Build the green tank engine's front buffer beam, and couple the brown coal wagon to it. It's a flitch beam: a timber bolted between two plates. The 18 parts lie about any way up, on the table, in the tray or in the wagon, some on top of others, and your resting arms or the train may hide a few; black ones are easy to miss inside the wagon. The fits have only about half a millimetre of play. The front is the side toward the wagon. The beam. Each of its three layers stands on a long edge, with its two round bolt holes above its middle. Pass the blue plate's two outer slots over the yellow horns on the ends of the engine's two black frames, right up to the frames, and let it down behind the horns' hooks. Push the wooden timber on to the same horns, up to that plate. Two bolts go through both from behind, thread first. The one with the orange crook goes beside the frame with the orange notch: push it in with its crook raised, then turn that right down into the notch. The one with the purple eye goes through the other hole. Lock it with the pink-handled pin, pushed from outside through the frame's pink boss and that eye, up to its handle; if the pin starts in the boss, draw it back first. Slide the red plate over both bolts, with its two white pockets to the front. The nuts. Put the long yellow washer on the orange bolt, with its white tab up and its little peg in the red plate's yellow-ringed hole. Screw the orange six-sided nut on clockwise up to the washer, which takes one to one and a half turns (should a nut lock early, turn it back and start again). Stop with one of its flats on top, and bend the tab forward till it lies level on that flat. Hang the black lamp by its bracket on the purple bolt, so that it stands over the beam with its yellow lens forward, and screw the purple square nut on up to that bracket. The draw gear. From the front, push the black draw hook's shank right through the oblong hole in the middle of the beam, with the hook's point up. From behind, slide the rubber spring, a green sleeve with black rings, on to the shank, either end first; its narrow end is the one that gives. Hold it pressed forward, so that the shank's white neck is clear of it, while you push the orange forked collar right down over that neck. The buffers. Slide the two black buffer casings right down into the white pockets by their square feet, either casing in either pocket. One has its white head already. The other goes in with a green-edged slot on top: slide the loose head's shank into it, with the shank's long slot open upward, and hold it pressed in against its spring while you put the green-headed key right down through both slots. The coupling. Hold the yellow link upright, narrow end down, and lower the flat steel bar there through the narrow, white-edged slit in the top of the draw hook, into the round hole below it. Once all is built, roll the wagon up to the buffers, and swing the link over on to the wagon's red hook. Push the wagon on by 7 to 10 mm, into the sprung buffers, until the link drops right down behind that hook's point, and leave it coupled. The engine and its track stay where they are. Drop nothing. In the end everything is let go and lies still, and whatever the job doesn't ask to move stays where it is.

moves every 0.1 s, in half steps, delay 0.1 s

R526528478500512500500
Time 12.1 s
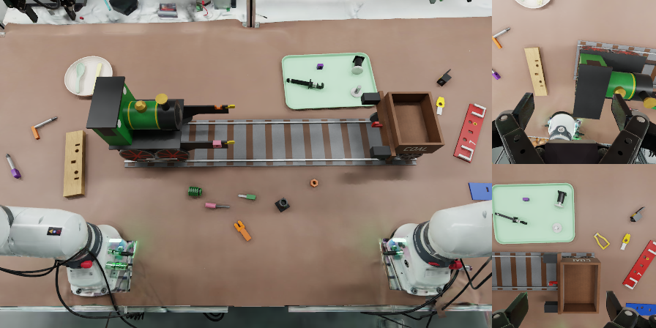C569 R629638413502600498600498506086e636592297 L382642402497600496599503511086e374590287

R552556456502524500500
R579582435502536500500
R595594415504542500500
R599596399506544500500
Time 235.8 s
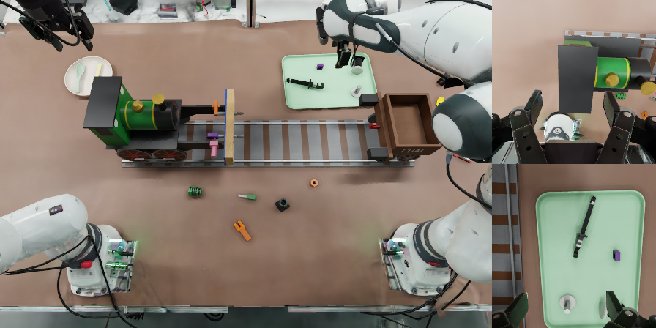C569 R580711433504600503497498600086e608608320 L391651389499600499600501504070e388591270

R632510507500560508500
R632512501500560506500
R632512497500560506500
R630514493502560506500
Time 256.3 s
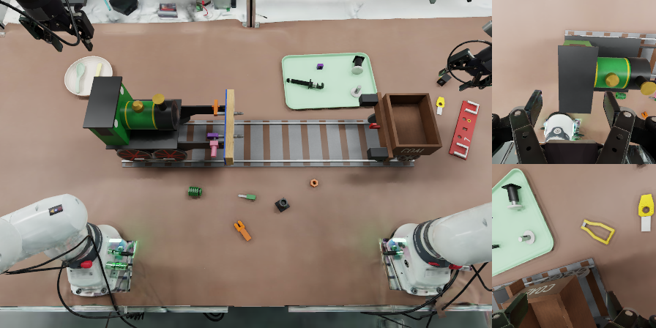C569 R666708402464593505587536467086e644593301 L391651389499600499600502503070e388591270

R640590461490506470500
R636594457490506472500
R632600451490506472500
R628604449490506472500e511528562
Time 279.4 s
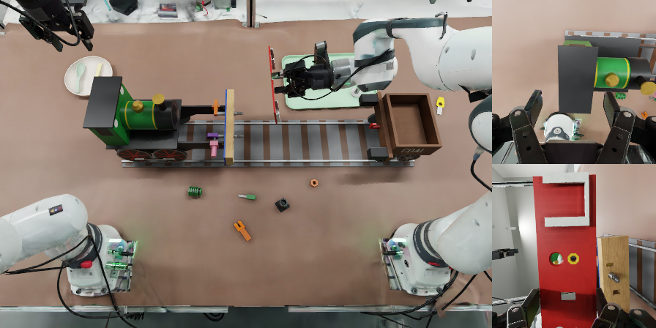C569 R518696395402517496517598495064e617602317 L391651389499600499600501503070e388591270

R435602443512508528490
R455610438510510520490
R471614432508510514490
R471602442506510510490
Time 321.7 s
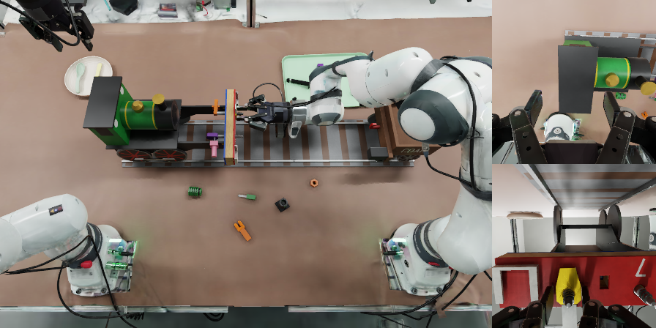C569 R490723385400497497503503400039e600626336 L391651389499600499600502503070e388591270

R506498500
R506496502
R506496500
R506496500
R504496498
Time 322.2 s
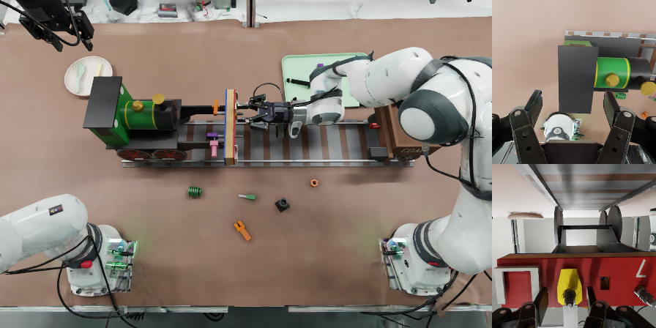C569 R490723385400497497503502400045e601626336 L391651389499600499600502503070e388591270

R502496496
R502496496
R526498496
R550498496
R566478497512498494500
R574454495524498486500
R556414489544496474500
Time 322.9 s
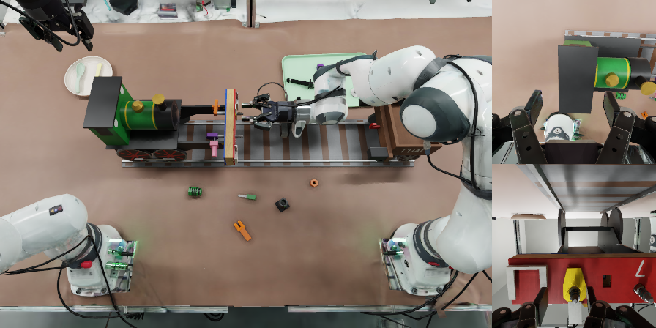C569 R495724387400498498502505400045e602625336 L391651389499600499600502503070e388591270

R534382482558494465500
R518368470568490457500
R512366460574488453500
R518382450574482451500
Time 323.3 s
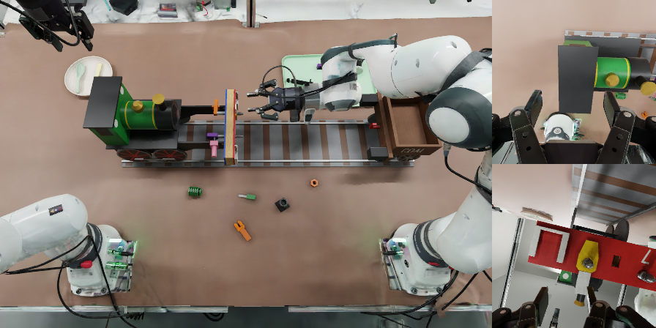C569 R499711389401514497507531405045e607613326 L391651389499600499600502503070e388591270

R528400448574480453500
R540422448570476455509
R548438448570472457509
R556454447568468457509
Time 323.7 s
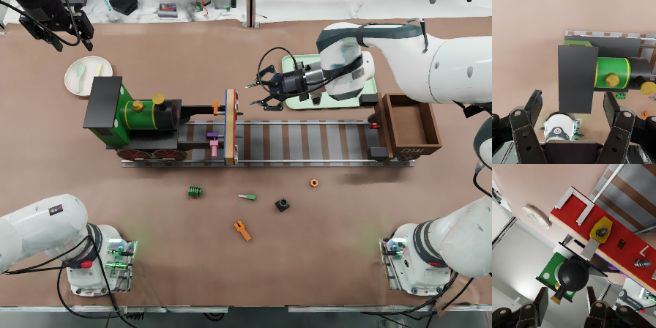C569 R499697385407536497524557421045e613600311 L391651389499600499600502503070e388591270

R559462445566466457500
R565474439562462457500
R569480433560458457500
R575494427558454457500
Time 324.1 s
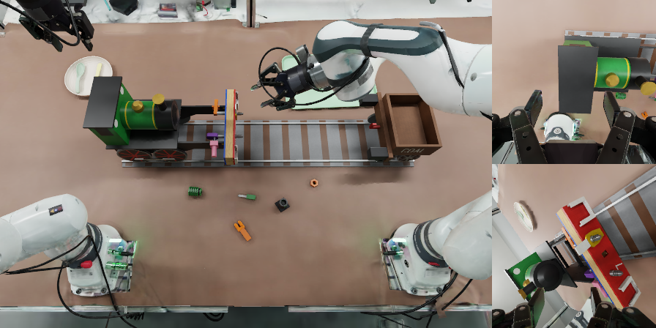C569 R506692379418557497551570450054e619595300 L391651389499600499600502503070e388591270

R579504425554452456500
R585518419550450456500
R589530417546450458500
R595546413544448458500
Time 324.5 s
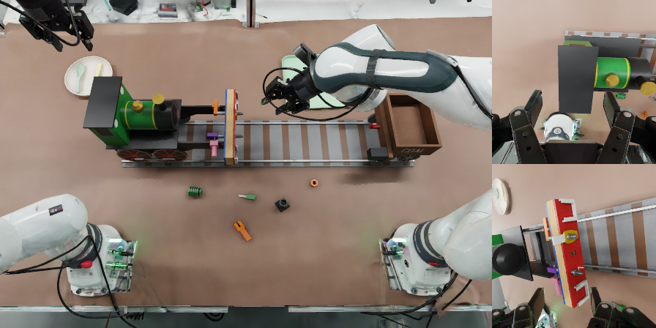C569 R517694370437577497577563492054e626591290 L391651389499600499600502503070e388591270

R599558411542444458500
R601572411538440458500
R603580413534438458500
R603588419530440462500
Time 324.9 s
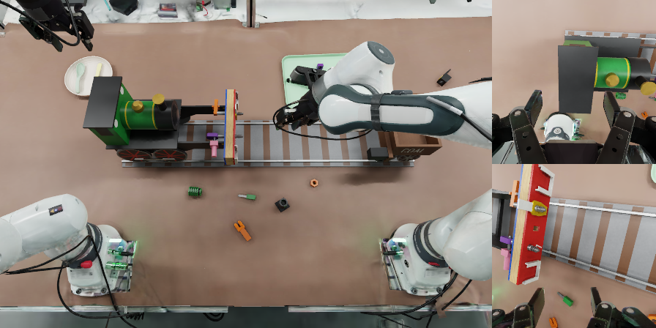C569 R528702359454589498586545523054e630590285 L391651389499600499600502503070e388591270

R601594423526442464500
R599598429522444466500
R597602431520444466500
R593604437516446468500
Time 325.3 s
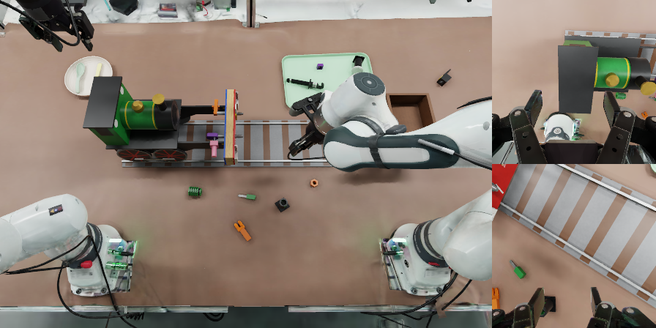C569 R543720346476597498580521556054e630590282 L391651389499600499600502503070e388591270

R589610441514448470500
R576610451510454474500
R566610459506460476500
R550602468504468482500
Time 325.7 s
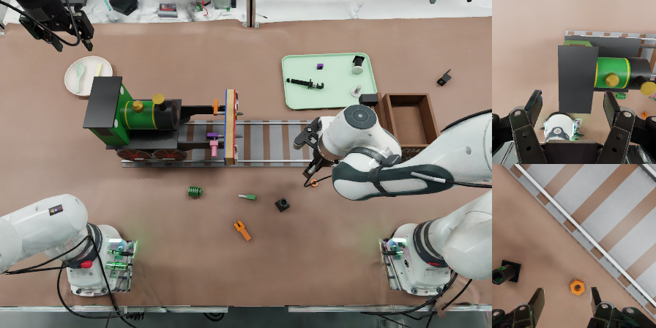C569 R555734337490600501567506574054e628590283 L391651389499600499600502503070e388591270

R536592478502474486500
R520580488502486492500
R510572494500494496500
R502548496
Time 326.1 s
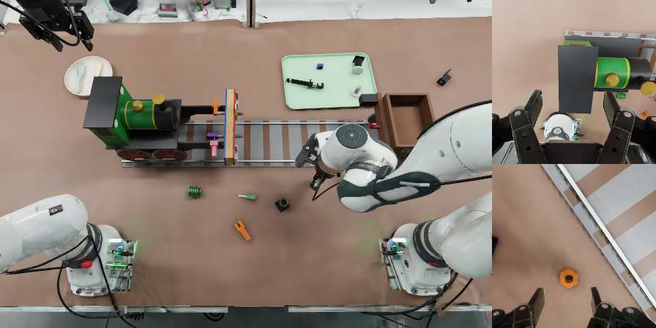C569 R562749333499600502554499584054e621592291 L391651389499600499600502503070e388591270

R500528500
R498510504
R496500510
R496496510
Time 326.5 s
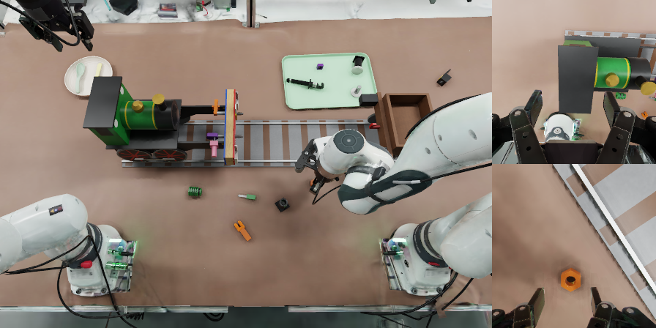C569 R562754331500600500553500585054e617594297 L391651389499600499600502503070e388591270

R496496510
R498498508
R498498508
R498498508
R498498508
R498498508
R498498508
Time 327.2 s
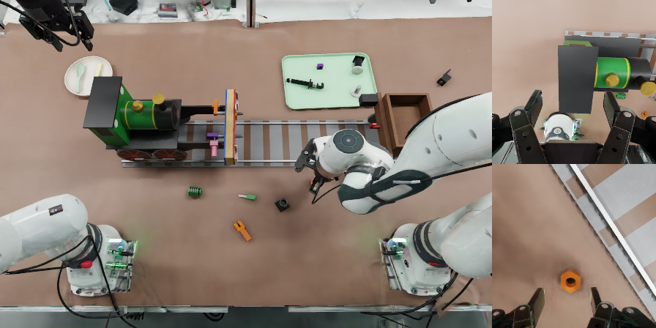C569 R562754332500600501553500584054e617594297 L391651389499600499600502503070e388591270

R500498506
hold
hold
hold
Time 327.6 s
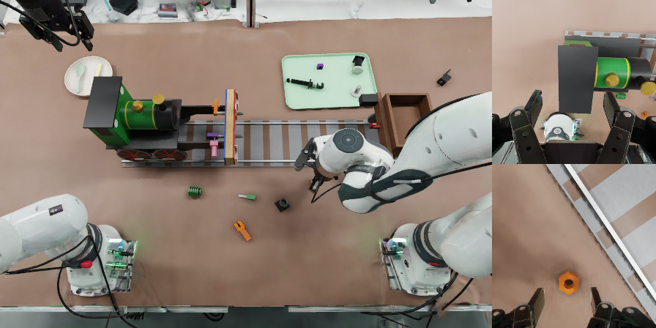C569 R562754333500600501554499584054e617594297 L391651389499600499600502503070e388591270

hold
R498512502
R496520502502502500500
R496528502
R494532498498504500500
R492532496
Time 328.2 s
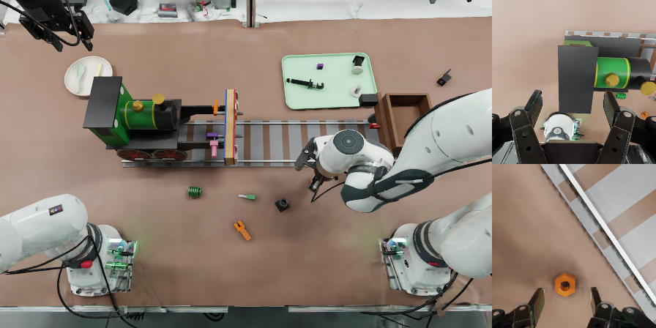C569 R562755334499600503555498584054e617595298 L391651389499600499600502503070e388591270

R490530494
R488526494
R490524494
R490518492
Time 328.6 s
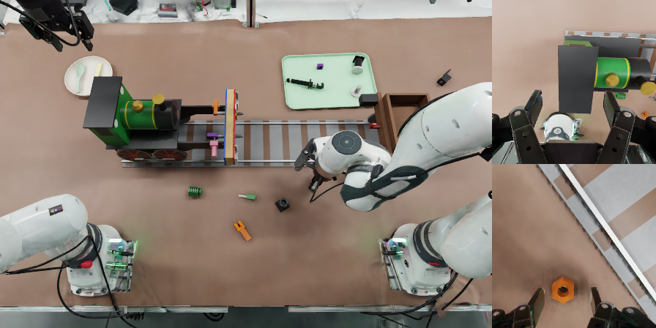C569 R562758334499600502556499583054e614597302 L391651389499600499600502503070e388591270

R492512492
R492508492
R492506494
R494504494
